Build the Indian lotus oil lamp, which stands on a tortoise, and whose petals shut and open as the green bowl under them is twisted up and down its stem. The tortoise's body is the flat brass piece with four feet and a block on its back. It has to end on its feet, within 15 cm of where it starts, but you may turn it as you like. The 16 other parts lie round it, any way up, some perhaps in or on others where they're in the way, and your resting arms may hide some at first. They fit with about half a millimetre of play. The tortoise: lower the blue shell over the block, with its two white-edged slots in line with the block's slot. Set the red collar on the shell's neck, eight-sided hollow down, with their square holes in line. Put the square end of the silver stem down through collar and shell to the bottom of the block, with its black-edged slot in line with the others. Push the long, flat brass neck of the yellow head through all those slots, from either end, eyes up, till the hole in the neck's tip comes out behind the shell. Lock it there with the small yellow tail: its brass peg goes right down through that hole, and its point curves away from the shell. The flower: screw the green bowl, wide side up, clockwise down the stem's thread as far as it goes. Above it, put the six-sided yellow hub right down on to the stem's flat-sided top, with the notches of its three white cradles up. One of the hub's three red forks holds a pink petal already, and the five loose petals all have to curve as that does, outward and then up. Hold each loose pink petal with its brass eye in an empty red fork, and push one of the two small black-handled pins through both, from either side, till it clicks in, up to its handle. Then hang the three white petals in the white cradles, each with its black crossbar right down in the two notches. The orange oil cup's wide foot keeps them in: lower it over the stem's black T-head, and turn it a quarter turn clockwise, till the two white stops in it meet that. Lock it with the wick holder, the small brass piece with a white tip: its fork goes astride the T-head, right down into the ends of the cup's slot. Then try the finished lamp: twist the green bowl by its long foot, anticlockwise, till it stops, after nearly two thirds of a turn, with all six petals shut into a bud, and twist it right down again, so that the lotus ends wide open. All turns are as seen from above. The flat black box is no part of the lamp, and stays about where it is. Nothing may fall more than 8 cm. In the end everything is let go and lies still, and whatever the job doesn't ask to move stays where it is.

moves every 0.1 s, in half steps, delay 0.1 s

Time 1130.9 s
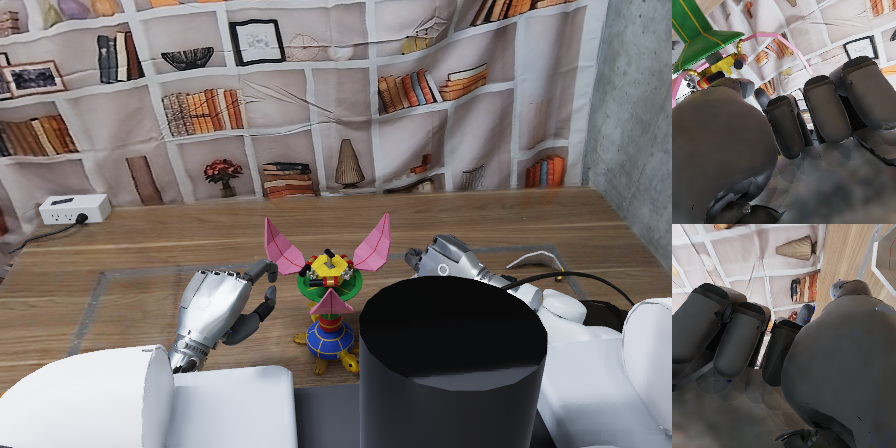C536 R548675459500542591582553476024e623624336 L479649416551540576487416553004e428640280

R500538484501494494500
R497536486501494494500
R495538485500496496500
R497528488500496496500
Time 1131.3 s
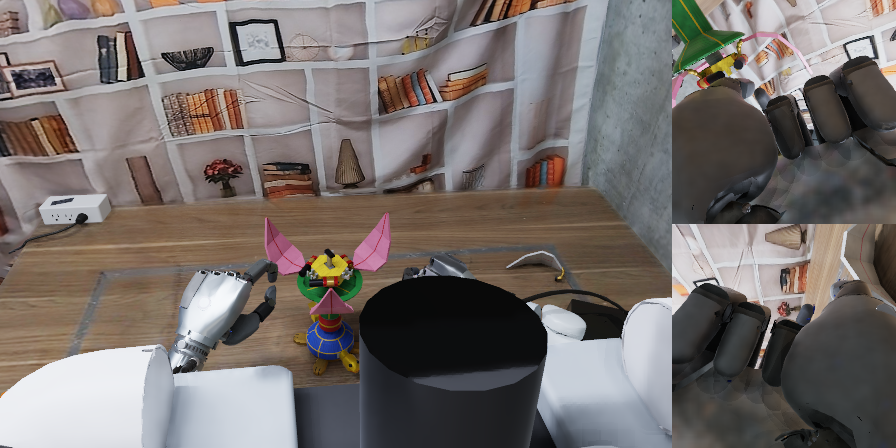C536 R547682455497540591585550481024e621626336 L479649416551540576487416553004e428640280

R499524490
R499520492500498498500
R497518494500496498500
R497518494
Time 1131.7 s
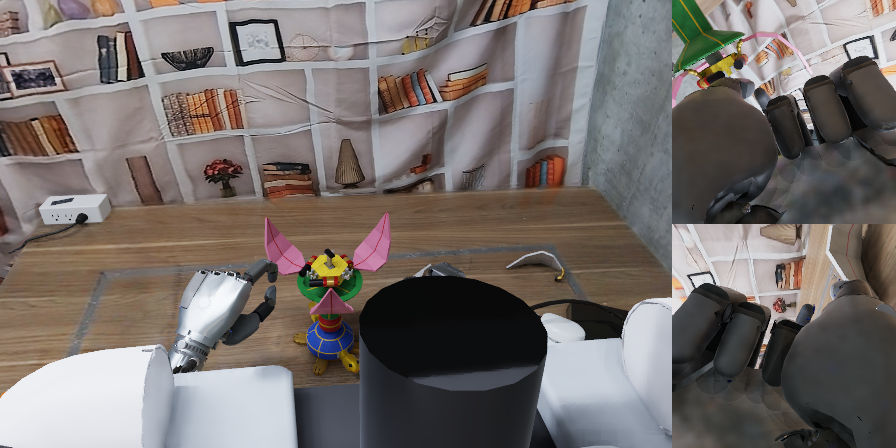C536 R546686454496540592586548483024e620627336 L479649416551540576487416553004e428640280

R499516494500498496500
R497516492
R498510496
R500506498
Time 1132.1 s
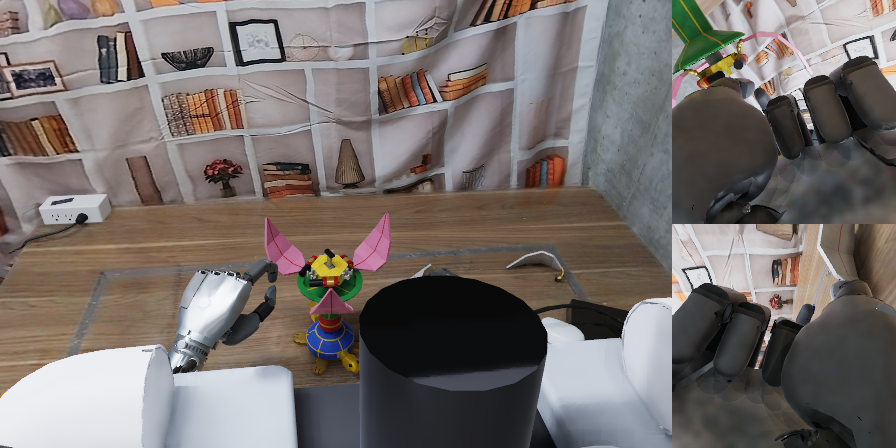C536 R546688453495540592587547484024e619628336 L479649416551540576487416553004e428640280

hold
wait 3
R496512520
R494520544502498500500
R497520548
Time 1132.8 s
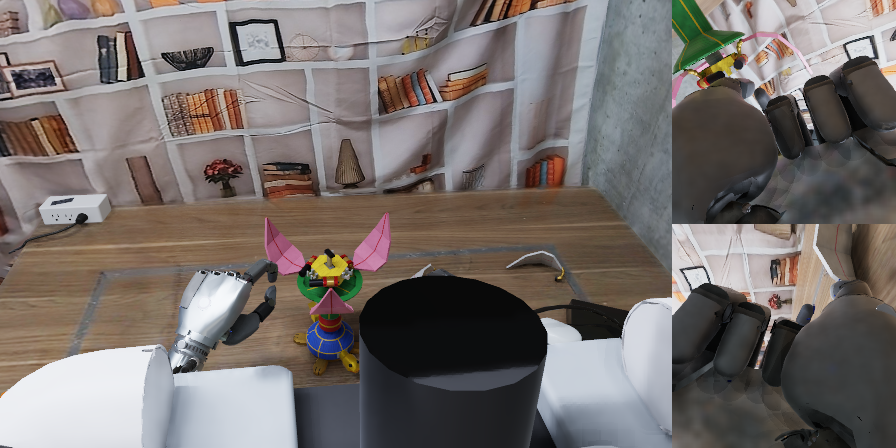C536 R545690455494540592587547485024e617629338 L479649416551540576487416553004e428640280

R504520543
R505516529
R502512520
R502510518
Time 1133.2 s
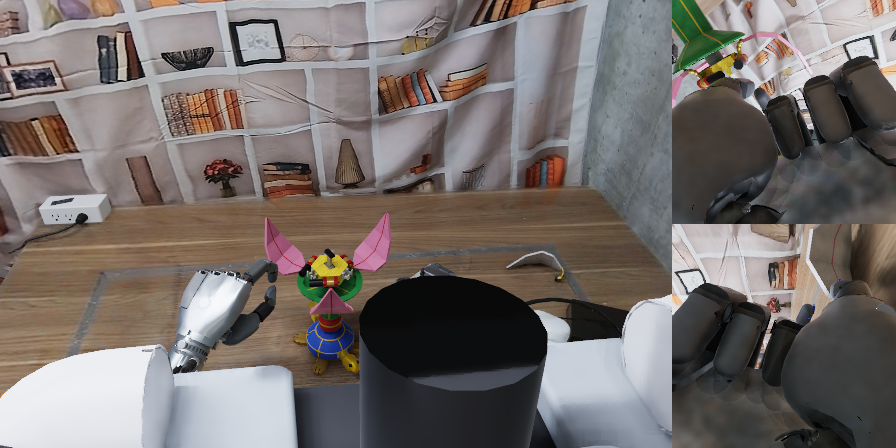C536 R545693462494539592587547486024e610632344 L479649416551540576487416553004e428640280

R500508518
R502508518
R502508518
R503506510500500500476
